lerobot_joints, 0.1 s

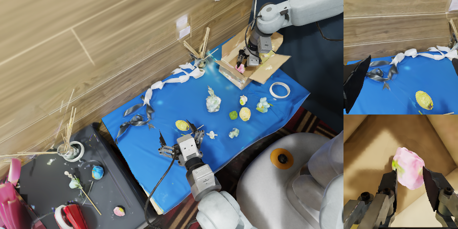R joints -143 -54 89 84 3 6 -54, 541 -165 52, 11 9 -99, 61 78 14, 29. L joints 102 -56 -72 -134 -47 27 17, 421 341 277, 93 -24 -27, -25 -97 -1, 92. Camera 192 471 897, 38 -22 -90, -61 -79 -6
{"right_j1.pos": -142.6, "right_j2.pos": -54.0, "right_j3.pos": 88.9, "right_j4.pos": 84.0, "right_j5.pos": 2.6, "right_j6.pos": 5.7, "right_j7.pos": -54.3, "right_grip.pos": 31, "left_j1.pos": 101.9, "left_j2.pos": -55.8, "left_j3.pos": -71.7, "left_j4.pos": -133.6, "left_j5.pos": -47.4, "left_j6.pos": 27.4, "left_j7.pos": 16.6, "left_grip.pos": 100}

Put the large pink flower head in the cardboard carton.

{"right_j1.pos": -143.5, "right_j2.pos": -54.6, "right_j3.pos": 88.6, "right_j4.pos": 83.0, "right_j5.pos": 2.2, "right_j6.pos": 5.8, "right_j7.pos": -53.6, "right_grip.pos": 0, "left_j1.pos": 101.9, "left_j2.pos": -55.8, "left_j3.pos": -71.7, "left_j4.pos": -133.6, "left_j5.pos": -47.4, "left_j6.pos": 27.4, "left_j7.pos": 16.6, "left_grip.pos": 100}
